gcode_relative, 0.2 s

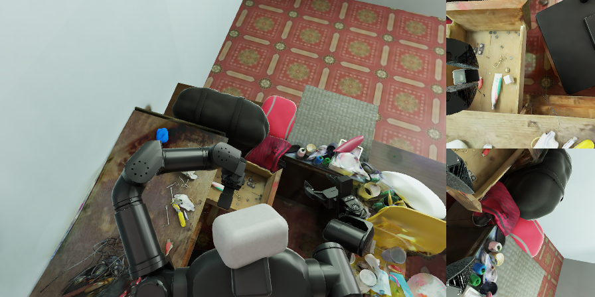R 374 -346 120, 79 19 -59, 24 -97 1, 92. L 368 10 86, 6 6 -100, 38 92 8, 21. Camera 31 53 1198, 42 -2 -91, -6 -100 -1

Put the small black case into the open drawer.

T2 G91 G1 X-21.9 Y-48.2 Z-14.1 A0.7 B-1.0 C2.1 S0.0
